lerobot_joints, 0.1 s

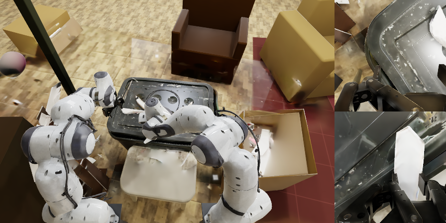R joints 23 28 14 -114 -10 141 -92, 489 42 64, 0 0 -100, -73 -68 0, 36. L joints -6 17 4 -115 -1 131 127, 597 297 148, -1 0 -100, 76 -66 -1, 87. Camera -95 -40 1177, 56 0 -83, -1 -100 -1
{"right_j1.pos": 22.9, "right_j2.pos": 27.8, "right_j3.pos": 14.4, "right_j4.pos": -114.1, "right_j5.pos": -10.1, "right_j6.pos": 141.3, "right_j7.pos": -91.9, "right_grip.pos": 41, "left_j1.pos": -6.4, "left_j2.pos": 17.2, "left_j3.pos": 3.8, "left_j4.pos": -114.8, "left_j5.pos": -1.0, "left_j6.pos": 131.0, "left_j7.pos": 126.8, "left_grip.pos": 99}

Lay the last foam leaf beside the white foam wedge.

{"right_j1.pos": 24.5, "right_j2.pos": 32.6, "right_j3.pos": 13.8, "right_j4.pos": -105.4, "right_j5.pos": -10.9, "right_j6.pos": 137.1, "right_j7.pos": -90.8, "right_grip.pos": 1, "left_j1.pos": -5.5, "left_j2.pos": 14.0, "left_j3.pos": 4.3, "left_j4.pos": -118.4, "left_j5.pos": -1.4, "left_j6.pos": 131.8, "left_j7.pos": 127.6, "left_grip.pos": 100}
